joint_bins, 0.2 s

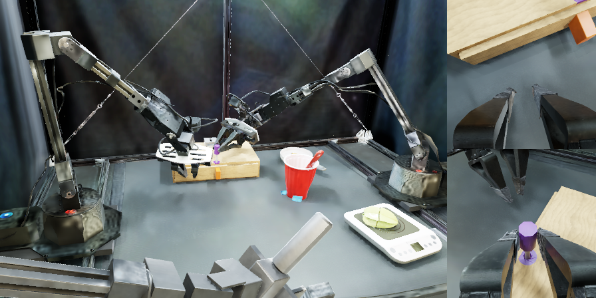R joints -42 37 -3 85 61 -120, 226 72 108, -41 85 -34, 89 45 2, 16. L joints 12 -3 48 53 36 -97, 159 171 60, 52 -23 -82, -40 -91 0, 14. Camera -745 287 525, 90 -21 -39, -23 -97 1

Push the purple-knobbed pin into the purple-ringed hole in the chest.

128 130 128 129 128 126 0 128 128 128 128 128 128 62
